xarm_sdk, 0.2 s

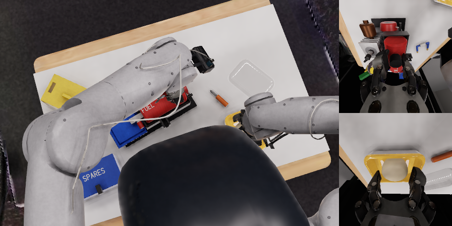R 258 -256 30, 0 0 -100, 100 4 0, 80. L 403 -65 164, 0 0 -100, -97 -25 0, 30. Camera 140 21 1270, 19 -6 -98, -29 -96 0
right.set_servo_cartesian([258.2, -255.8, 30.2, 180.0, -0.1, 92.5])
right.set_gripper_position(562)
left.set_servo_cartesian([403.5, -65.0, 163.5, -179.9, -0.1, -75.7])
left.set_gripper_position(213)

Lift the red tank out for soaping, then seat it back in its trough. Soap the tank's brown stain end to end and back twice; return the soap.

right.set_servo_cartesian([257.6, -254.9, 25.8, 179.6, 0.4, 92.4])
right.set_gripper_position(279)
left.set_servo_cartesian([403.2, -65.2, 163.3, -180.0, 0.0, -75.8])
left.set_gripper_position(0)
